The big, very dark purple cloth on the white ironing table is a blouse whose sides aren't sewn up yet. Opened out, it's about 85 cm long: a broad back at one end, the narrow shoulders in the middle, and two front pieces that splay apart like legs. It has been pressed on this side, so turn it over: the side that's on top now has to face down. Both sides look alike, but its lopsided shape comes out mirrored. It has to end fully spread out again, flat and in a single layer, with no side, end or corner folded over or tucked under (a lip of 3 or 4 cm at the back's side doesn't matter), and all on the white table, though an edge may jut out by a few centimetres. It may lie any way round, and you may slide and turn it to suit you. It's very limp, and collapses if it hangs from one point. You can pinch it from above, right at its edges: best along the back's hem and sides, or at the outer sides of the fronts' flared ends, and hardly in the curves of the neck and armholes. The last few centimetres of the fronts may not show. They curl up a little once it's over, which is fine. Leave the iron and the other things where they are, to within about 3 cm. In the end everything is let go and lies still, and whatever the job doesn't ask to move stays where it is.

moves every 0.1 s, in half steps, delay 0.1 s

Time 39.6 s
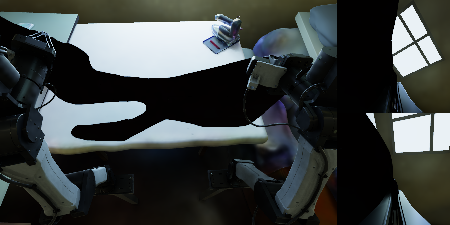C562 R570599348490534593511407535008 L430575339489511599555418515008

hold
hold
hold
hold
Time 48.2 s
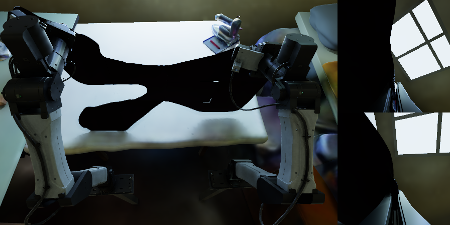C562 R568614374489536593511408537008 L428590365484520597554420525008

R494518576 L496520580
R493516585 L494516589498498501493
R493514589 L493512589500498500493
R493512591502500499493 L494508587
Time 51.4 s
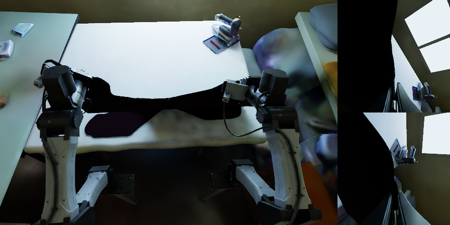C562 R568646363491552585505415553008 L427629358483538591548423541008

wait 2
R499490504 L501486502
R499480509504500501493 L501476502503500501493
R498470526507500502493 L500462519
R497458541510500503493 L499450534505498502493
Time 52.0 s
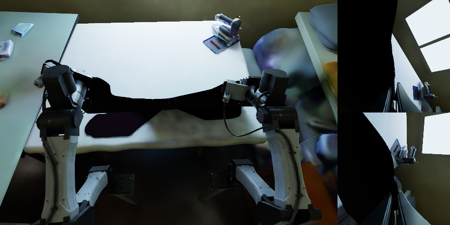C562 R568646363491552585505415553008 L427629358483539591548423542008

R497454571511500502493 L496446563507498502493
R494454593511500502493 L494450582507496502493
R491458615514500504493 L490462605507494502493
R489458627514500504493 L488462620510494503493
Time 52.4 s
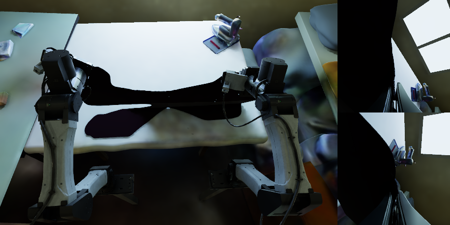C562 R568644376491553584505416554008 L428625371484541590549424543008

R487468635513500502493 L486470625511494502493
R486468638513500502493 L483470630513494502493
R485486642511500501493 L482488637513494500493
R485502642506500500493 L481506642513496500493
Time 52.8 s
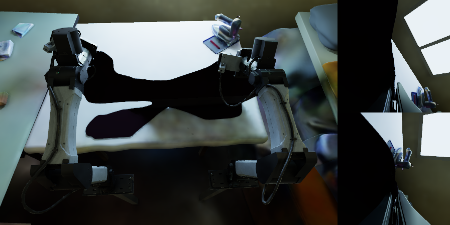C562 R567645395491554584505416554008 L427627389484542589550425544008

R485524642502500499493 L479534642510498499493
R485538641499502498493 L482550644509500497493
R484556637499502498493 L485564641509502495493
R484568632501502497493 L485572641509504495493
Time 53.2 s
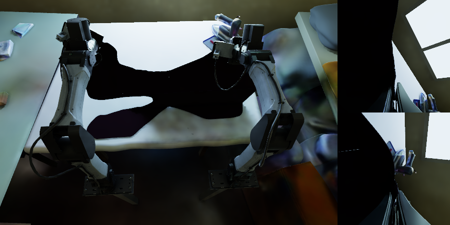C562 R566654416491559580504420559008 L425638411485544589549426545008

R485580628502502499493 L487582635509504495493
R487586627502502499493 L489586635509506497493
R485588630 L489588635509506497493
R483592630506500500493 L487590635509508497493
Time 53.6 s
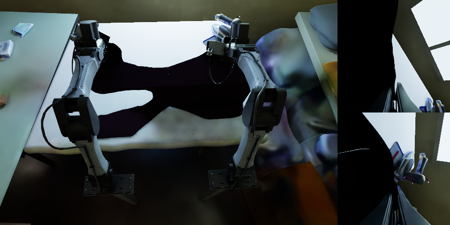C562 R565672435492564576503424565008 L424658431488547588549426546008

R483594629506500500493 L487592634511508496493
R482596627506500500493 L487596627509508497493
R483598611504502501493 L487598615509508497493
R484602596 L489600603508508497493
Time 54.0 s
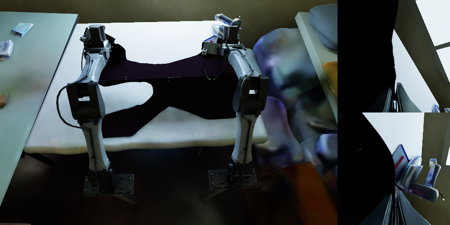C562 R563693456492565575503425566008 L423679454491546588549425544008

R487592574 L489590580505510496493
R489582559502502499493 L490582565505510496493
R489558542 L492562543503508497493
R490540531 L494546532503508497493
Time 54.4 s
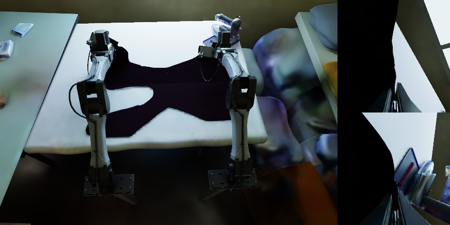C562 R563708465493566575503425567008 L422693463494546588548424543008

R491522516 L494524519504506499493
R490508514 L496512514504506499493
R489502512 L497506510504506499493
R489502512 L497506510504506499493
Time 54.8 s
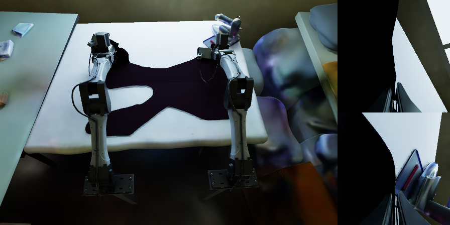C562 R562711466493567574503426567008 L421697465494546589548424543008

R489504512 L496508508502506499493
R491504511 L496510508502506499493
R494506508 L498510507
R496506506 L499510504
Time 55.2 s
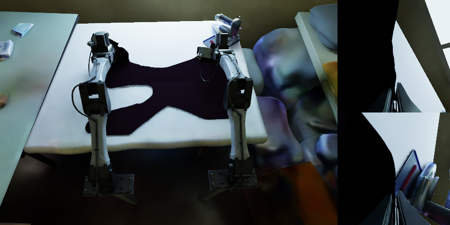C562 R562712467493566575502425566008 L421697466496545589548422541008

R498502505 L503508501
hold
R499496503
R499494503
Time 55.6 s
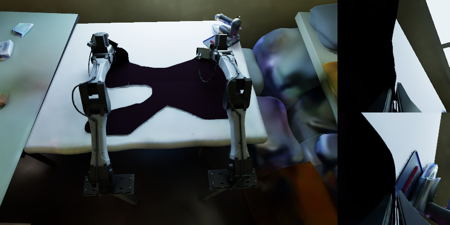C562 R562713467493566575503425566008 L421698467497545589548423541008

R499494503
R500494500
R498496501
hold
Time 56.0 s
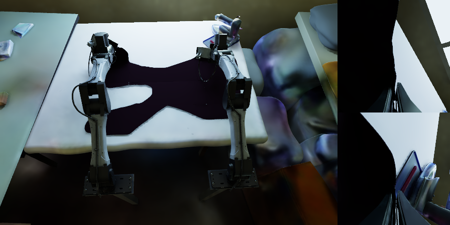C562 R561712468493565576503424565008 L421698467497545589549423540008

hold
R500514500 L502516499
R500528500 L501530502
R500540500 L501544504499502498493
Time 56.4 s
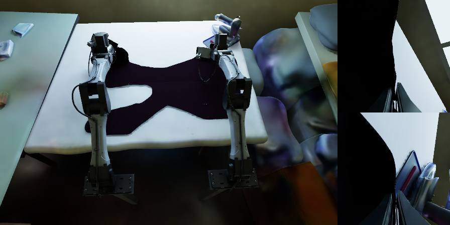C562 R561712468493564576503424565008 L421698467497544590549423540008

R499556496496500499493 L501554504497504497493
R499550496494500500519 L503552501495504498519
R500540494494500500519 L501544497495502498519
R500528494494500500515 L499528498497500497515
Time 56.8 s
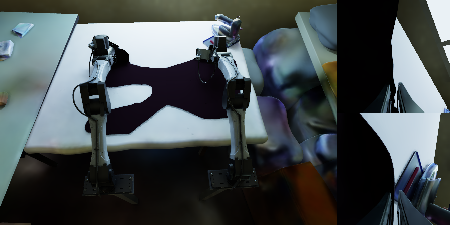C562 R562716469494564577503423564025 L421702467500544590551423538026

R497520492 L496516499499494496500
R497520492494498502500 L492510501499492496500
R497520492494498502500 L491510499498492494500
R497520492494498502500 L492510501498492494500
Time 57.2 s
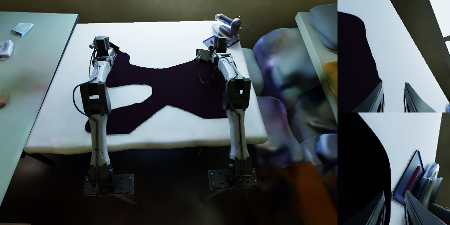C562 R562716469495564577503423564026 L422703467501545589552423537026

R495520491494498502500 L494510500498492494500
R497512486494498502505 L494500494499494496500
R498502482494498502505 L494486489
R499468466 L497460472
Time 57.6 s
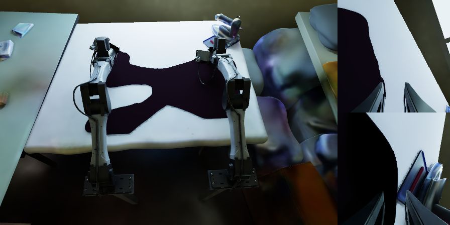C562 R562719467495566575503425566029 L422706467501546589550423540026

R499422460 L498424458
R500394432500500500510 L499374437502500493514
R501368423502502499510 L501324428504504486514
R505344410505504496506 L503308404497508478508
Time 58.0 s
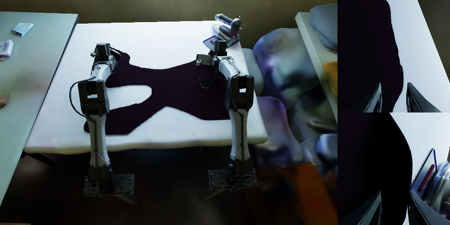C562 R562719459495570571503429570037 L422710458501555583547426548036

R507326403507506496500 L508328381484510472500
R507328390506508494500 L516372355472514467500
R506342382502508495500 L526412341465516466500
R506364375498508494500 L533440330460516465500
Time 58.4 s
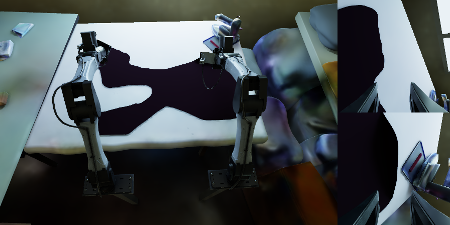C562 R564698443497570572502429570039 L420685443509558581540423550040

R508382370496508495500 L534448328463516466500
R508402383494508496500 L533448345469514471500
R508416394494508496500 L533446362476514474500
R507436422495506498500 L530454397483512481500
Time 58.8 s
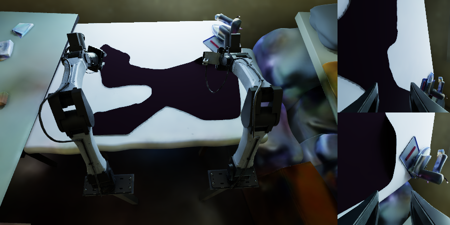C562 R564682426500570571502429570039 L421679420522568570531427561040

R506456437495504498500 L530466420487512486500
R504472456 L525476445492510490500
R503480467 L522480459496508493500
R502478476 L519476468499506496500
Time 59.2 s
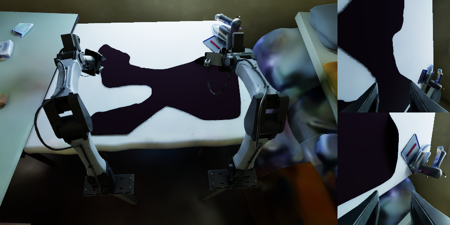C562 R565678420501572569502431572039 L423678412528571564527430566040

R501472478 L514468474502506499500
R500470481 L513466476504506499500
R500470481 L513466476504506499500
R499472485 L511468482504504499500
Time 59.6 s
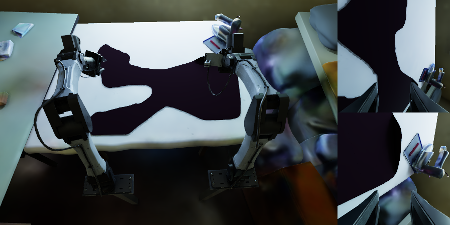C562 R565677418502573568502432573039 L424677410529571564527430566040

R499480490 L506480487
R501494496 L502496495
R500504500 L501508497
R500506500 L500510500
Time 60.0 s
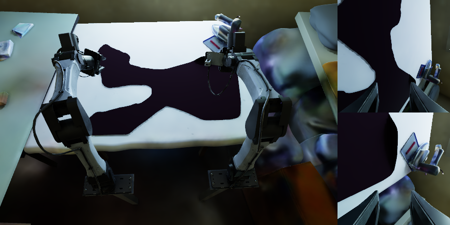C562 R565674417502572570503430572039 L425672408531570565528428564040

R501504502 L498508501
R501504502 L499504503
R499504503 L499504503
L499504503
L499504503
L499504503
L499504503
L499504503
L499504503
L499504503
L499502503
hold
L499504503
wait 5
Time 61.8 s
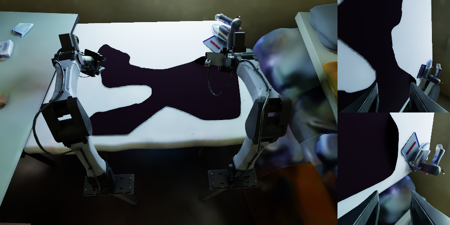C562 R565674417503572569503431572039 L425673408531570565528429564040

hold
hold
hold
hold
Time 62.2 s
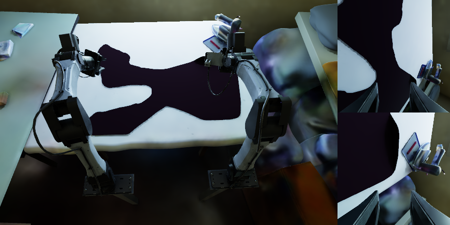C562 R565674417503572569503431572039 L425673408531570564528429564040

hold
hold
hold
hold
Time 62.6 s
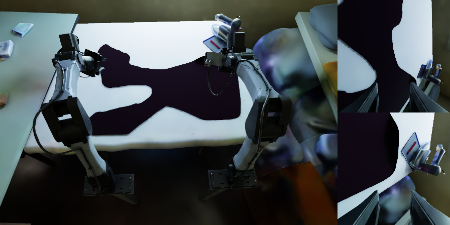C562 R565674417503572569503431572039 L425673408531570564528429564040

done
